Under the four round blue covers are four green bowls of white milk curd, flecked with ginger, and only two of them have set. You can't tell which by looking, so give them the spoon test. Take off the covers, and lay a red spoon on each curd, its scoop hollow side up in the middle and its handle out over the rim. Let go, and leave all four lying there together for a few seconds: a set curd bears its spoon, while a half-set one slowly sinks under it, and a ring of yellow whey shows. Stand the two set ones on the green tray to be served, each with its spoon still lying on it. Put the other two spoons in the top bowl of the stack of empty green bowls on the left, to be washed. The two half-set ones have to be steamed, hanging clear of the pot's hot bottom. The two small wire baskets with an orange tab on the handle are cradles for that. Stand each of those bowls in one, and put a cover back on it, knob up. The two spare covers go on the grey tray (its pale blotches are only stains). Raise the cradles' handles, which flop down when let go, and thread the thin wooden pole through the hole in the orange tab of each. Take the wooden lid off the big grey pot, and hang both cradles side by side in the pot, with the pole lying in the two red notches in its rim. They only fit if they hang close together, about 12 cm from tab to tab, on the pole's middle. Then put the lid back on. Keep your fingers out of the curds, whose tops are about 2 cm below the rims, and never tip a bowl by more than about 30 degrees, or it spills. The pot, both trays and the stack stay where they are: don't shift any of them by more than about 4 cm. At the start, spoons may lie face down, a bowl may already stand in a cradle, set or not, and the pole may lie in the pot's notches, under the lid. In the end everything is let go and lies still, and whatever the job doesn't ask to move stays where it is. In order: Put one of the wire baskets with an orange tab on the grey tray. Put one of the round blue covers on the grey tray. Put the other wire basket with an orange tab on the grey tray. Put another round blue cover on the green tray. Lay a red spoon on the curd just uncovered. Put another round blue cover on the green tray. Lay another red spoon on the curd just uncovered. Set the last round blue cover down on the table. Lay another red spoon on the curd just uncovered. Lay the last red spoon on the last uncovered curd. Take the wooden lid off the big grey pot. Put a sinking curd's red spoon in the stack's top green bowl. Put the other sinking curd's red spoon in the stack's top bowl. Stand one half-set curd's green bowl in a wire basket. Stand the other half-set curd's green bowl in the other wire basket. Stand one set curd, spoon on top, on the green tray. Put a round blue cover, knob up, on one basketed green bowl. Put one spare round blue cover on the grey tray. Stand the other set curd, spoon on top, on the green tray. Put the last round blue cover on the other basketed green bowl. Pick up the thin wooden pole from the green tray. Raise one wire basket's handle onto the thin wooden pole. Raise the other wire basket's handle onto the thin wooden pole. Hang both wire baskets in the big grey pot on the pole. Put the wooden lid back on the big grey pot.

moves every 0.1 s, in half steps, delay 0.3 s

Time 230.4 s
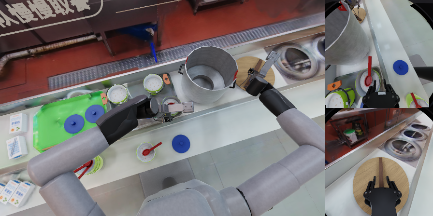C570 R641697376547559566582499443040e629631258 L513692308542589518504518402028e426612245

L500502500500500500483
hold
hold
hold
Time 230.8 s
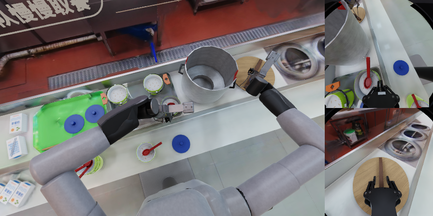C570 R641697376547559566582499443040e629631258 L513693308542589518504518402002e426613246

L500492500
L500480500
L502472500
L501468504
L499480504
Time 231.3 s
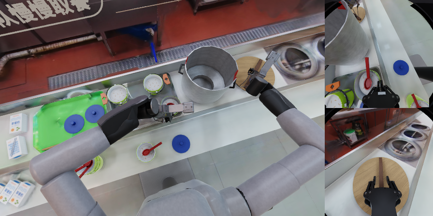C570 R641697376547559566582499443040e629631258 L513693308541589518504518402002e426613246

L499488506
L499494504
L499494504
L500494502
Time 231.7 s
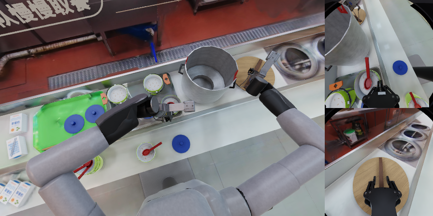C570 R641697376547559566582499443040e629631258 L513689308541589518504518402002e426611245

L500494502
L500496502
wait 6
L482494506500498502499e495496495
L434478516501492504499e471484474
L369456527502482507499e444472445
L319434524502474507499e423466414
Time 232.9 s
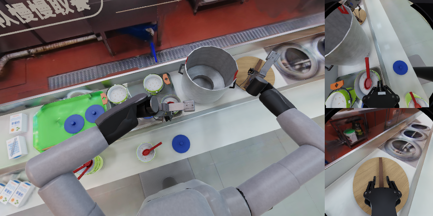C570 R641697376547559566582499443040e629631258 L513689308542589518504518402002e425610244

L293420510503470505499e414470392
L292416489504468501499e415480378
L312422469501468496499e427492374
L344436456500472494499e442502386
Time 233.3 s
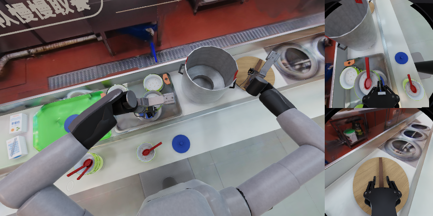C570 R641697376547559566582499443040e629631258 L486679311535591523516518403002e415606232

L385452458501480494499e460510407
L431472470501488496499e476510440
L475490485e492504475
L495500495
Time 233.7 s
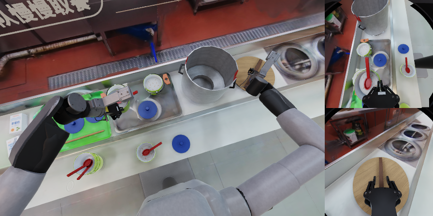C570 R641697376547559566582499443040e629631258 L451665305532590530535518408002e402604210

L500504498
hold
hold
L490504506500498498499e498504500
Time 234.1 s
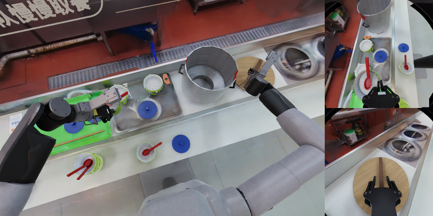C570 R641697376547559566582499443040e629631258 L445662302532589531539518410002e399606204

L464506522501490496499e496510501
L420514540501480494499e493518504
L378524552501470494499e490526506
L340536552501462494499e488532505
L312550543500458494499e488536505
L290562523499456496499e489538503
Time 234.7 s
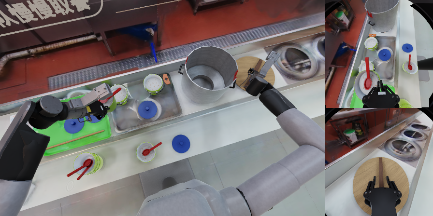C570 R641697376547559566582499443040e629631258 L435663308532588535547518413002e398608204

L280572498496454499499e487540501
L286576475495454503499e488538499
L303572456495460505499e490534498
L332562447494466507499e492528498
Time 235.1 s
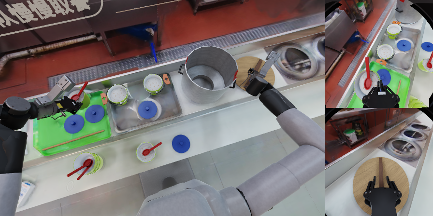C570 R641697376547559566582499443040e629631258 L397672315523587544570517430002e396614205

L373548449493474504499e494522499
L424532464495484503499e498514500
L471516484498494501499e498506500
L495506497
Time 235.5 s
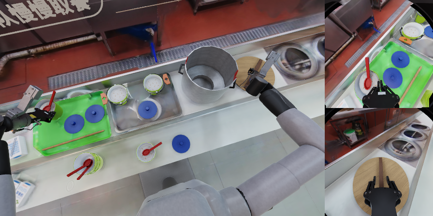C570 R641697376547559566582499443040e629631258 L361684307508589546585518450002e394620204

hold
hold
hold
hold
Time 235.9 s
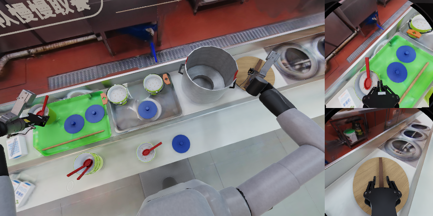C570 R641697376547559566582499443040e629631258 L354687303505589545587518454002e394622204

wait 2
L500512500
L500524500
L500528500
L500524500
L500520500
L500512500500498498521
L500504500500498498521
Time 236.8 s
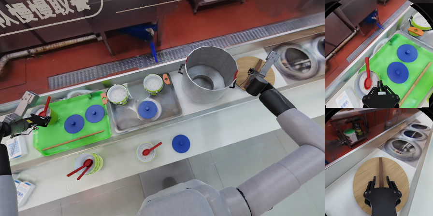C570 R641697376547559566582499443040e629631258 L354691304505589544587518454002e394623205

L498502500500500500516
L499504498
L500504498
L500504498
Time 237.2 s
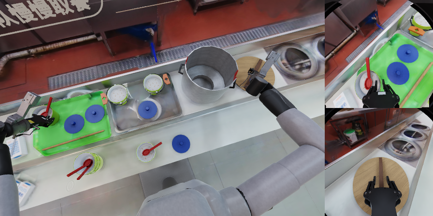C570 R641697376547559566582499443040e629631258 L355693304506589545587518454020e394624205

L500504498
L500492494
L499482487
L499472487
L499478489
L499478489
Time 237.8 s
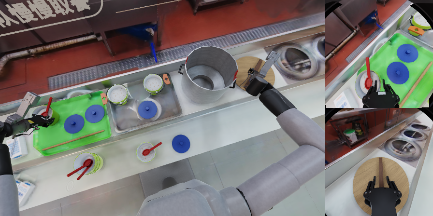C570 R641697376547559566582499443040e629631258 L354692303506589545587518454022e394624205

L499476487
L499472487
L500482492
L500494494
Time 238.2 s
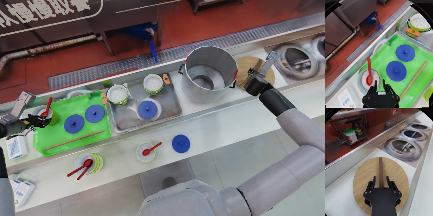C570 R641697376547559566582499443040e629631258 L354687301506589545587518454022e393622203

L499502496
L499502496
L499502496
hold
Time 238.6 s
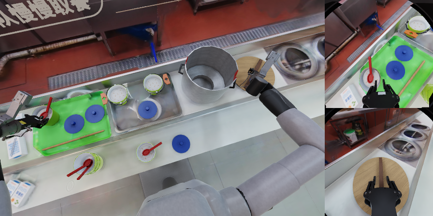C570 R641697376547559566582499443040e629631258 L354684300506589545587518454022e393621201

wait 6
L527516501497500495500e499502496
L583548496492500482500e497508489
L629572489486500472500e495512486
L612566481486502476500e497512489
L555534487492502490500e498506493
L511510497
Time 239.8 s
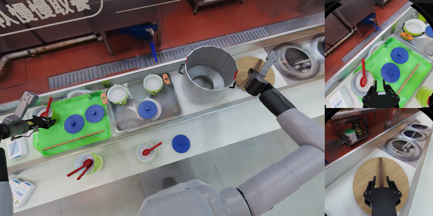C570 R641697376547559566582499443040e629631258 L365689300513590542589508454022e393622200

hold
hold
hold
L503512505500500500519
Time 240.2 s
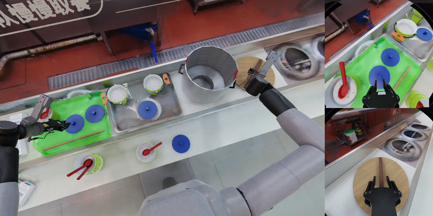C570 R641697376547559566582499443040e629631258 L375695298520591537588500453022e392623199

L504524507500500500519
L504528507500500500512
L503520505
L503518505
L504518507
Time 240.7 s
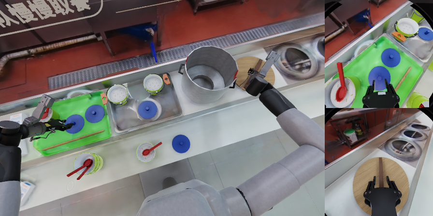C570 R641697376547559566582499443040e629631258 L376698299520591537589500454039e392623199

L504520507
L502518507
L501512504
L501512504
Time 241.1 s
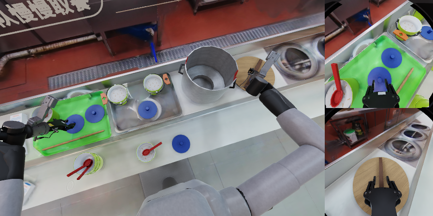C570 R641697376547559566582499443040e629631258 L376702300520591537589500454040e393625201

L501512504
L503512505
L501510504
L501508504
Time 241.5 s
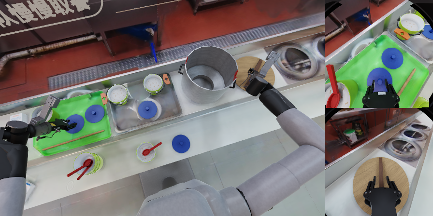C570 R641697376547559566582499443040e629631258 L377704300520591537589500454040e393625202

L500504502500500500461
L501502502500500500461
L501500502500500500473
L500500502500500500482
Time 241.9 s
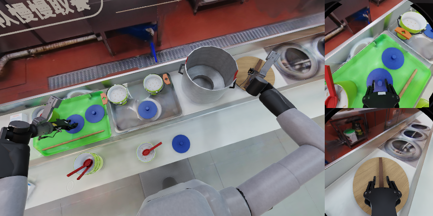C570 R641697376547559566582499443040e629631258 L377706301520591537589500454034e393626203

L500500502500500500482
L500500500500500500482
L502492500
L502482500
L500474502
L500474502
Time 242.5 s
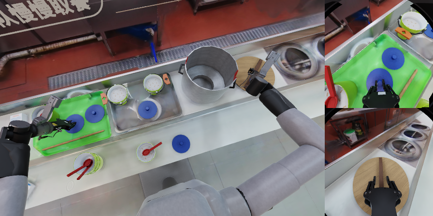C570 R641697376547559566582499443040e629631258 L377706301520591537589500454019e393626203

L500484502
L500494500
hold
hold
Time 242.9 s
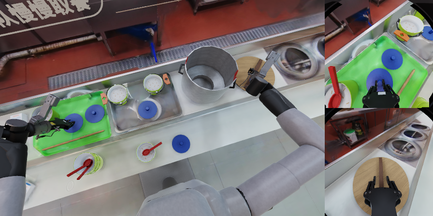C570 R641697376547559566582499443040e629631258 L377702301520591537589500454019e393625202

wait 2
L519484521502502499490e503496513
L570444573504508499490e513486545
L639400626507514498490e529476582
L693380644510520494490e543470600
L696394616508520492490e545474590
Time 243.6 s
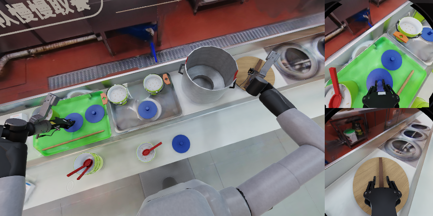C570 R641697376547559566582499443040e629631258 L379700304520591537589499454019e394624205

L639428570505514495490e534484560
L561466530502506499490e518494527
L510492509
L498502501
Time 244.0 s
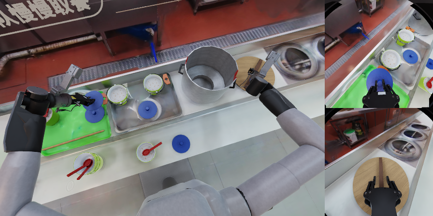C570 R641697376547559566582499443040e629631258 L413680327528588538583498444019e400619220

hold
hold
hold
L527506515498506501490e513498522
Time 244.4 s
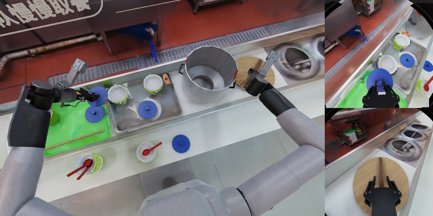C570 R641697376547559566582499443040e629631258 L417677329529588539582498443019e403618224

L586516542495516505490e544494563
L640526560494524509490e572494592
L628526547494522509490e567498577
L561514522497510505490e536500538
L509504506
L494500500
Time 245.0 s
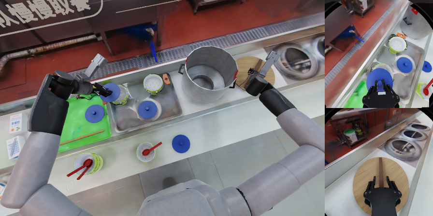C570 R641697376547559566582499443040e629631258 L435680337530590533575499434019e410617233

hold
hold
hold
hold
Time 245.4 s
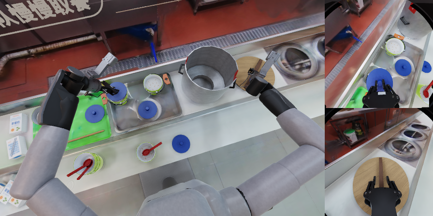C570 R641697376547559566582499443040e629631258 L439681338529591531573500432019e414618237

L498512500
L498524500
L500524498
L502518499
L502516500
L502512499500500500518
L502506499500500500518
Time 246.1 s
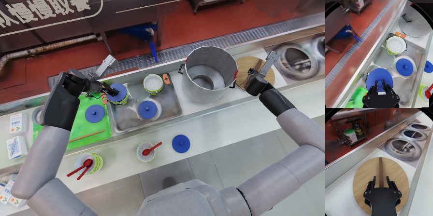C570 R641697376547559566582499443040e629631258 L439685338528591531574500432019e413619237

L502500500500500498515
hold
hold
hold
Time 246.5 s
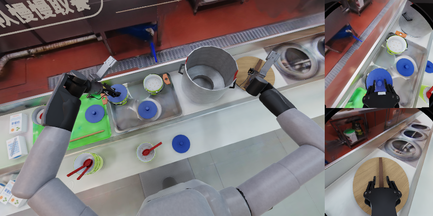C570 R641697376547559566582499443040e629631258 L439686338528591531574500432034e413620237

hold
L499490498
L496478493
L493468494
L493474494
L493474494
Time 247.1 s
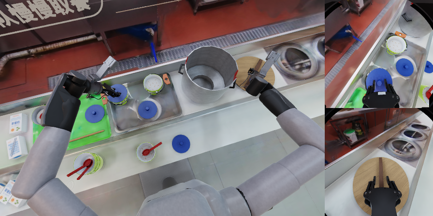C570 R641697376547559566582499443040e629631258 L439685338529590531574499432036e412620237

L492474492
L493468494
L495478495
L496490499
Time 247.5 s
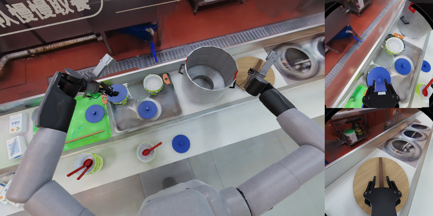C570 R641697376547559566582499443040e629631258 L438680337530590531574499432036e412617235

hold
hold
hold
hold
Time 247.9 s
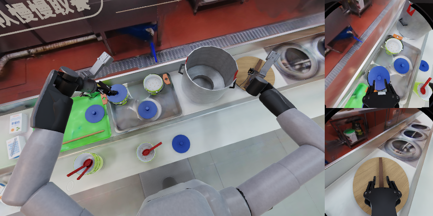C570 R641697376547559566582499443040e629631258 L437677336529590531574499432036e411615234

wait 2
L475508492e492500492
L414532466501500502500e466504463
L347564428e440512427
L320588395e431518406
L346590385496496499500e441520407
L405564410e463516435
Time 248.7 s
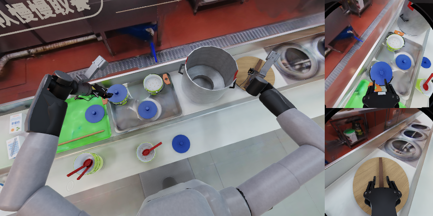C570 R641697376547559566582499443040e629631258 L427681332529590532573501431036e408616230

L463528458e485508471
L496504491
hold
hold
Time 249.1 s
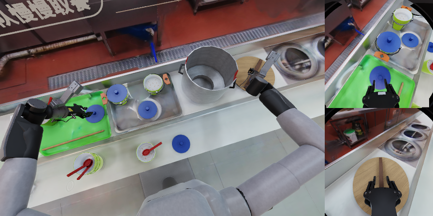C570 R641697376547559566582499443040e629631258 L401695314528591531574500433036e398619215

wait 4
L503512503500500500505
L507522506500500500505
L511530505
L509524504
L507522504
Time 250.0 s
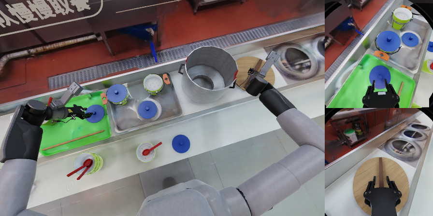C570 R641697376547559566582499443040e629631258 L401696314528591532574500433038e398619214

L507520504
L505522503
L505520503
L503516503
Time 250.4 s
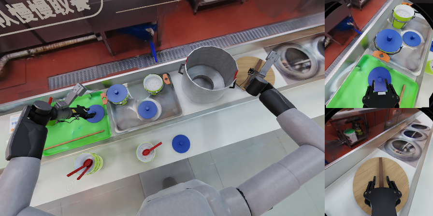C570 R641697376547559566582499443040e629631258 L403700315528591531574500432040e398621216

L501514502
L501514504
L503514503
L503514503
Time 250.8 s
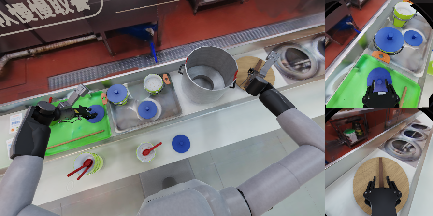C570 R641697376547559566582499443040e629631258 L403703315529591531574500432040e398622217

L501512502
L501508502498500500460
L500504500498500500460
L500502500500500498473
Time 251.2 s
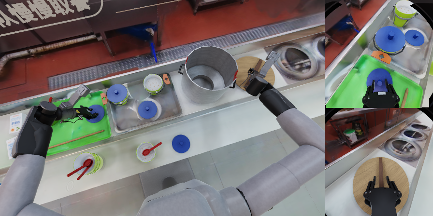C570 R641697376547559566582499443040e629631258 L404705316529591531574500432040e398623218

L499502498500500500482
L499504498500500500482
L498504500500500500482
L498494500
